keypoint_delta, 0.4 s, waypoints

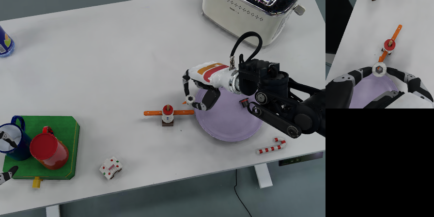R 70 811 348, -39 88 -28, -51 4 86, 23, tips -8 109 204, -9 156 207, -16 119 145, -37 124 145, -55 128 144. L -337 764 188, 62 78 6, 1 -8 100, 45, tips -16 112 185, -12 184 187, 1 134 131, 21 141 129, 39 150 128. Camera 948, 0 93 37, 100 0 0

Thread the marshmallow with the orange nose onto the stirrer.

R466482495488500519510498479t500500500m500500500 L500500500500499506500500494i500499500
